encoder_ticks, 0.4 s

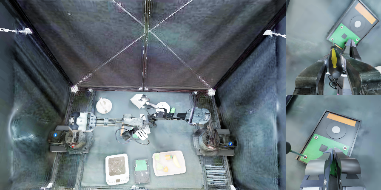R joints -20 27 18 79 27 73, 82 59 34, -24 67 -70, 94 33 0, 0. L joints 5 20 -8 -2 85 147, 27 37 149, -3 11 -99, 80 60 4, 20. Camera -234 23 1242, 45 -1 -89, 1 -100 2
1821,2357,2248,2945,2360,2881,0,2109,2274,1952,2026,3012,3720,20

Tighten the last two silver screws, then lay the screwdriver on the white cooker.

1810,2364,2254,2936,2356,2886,0,2120,2274,1919,2031,3049,3776,0
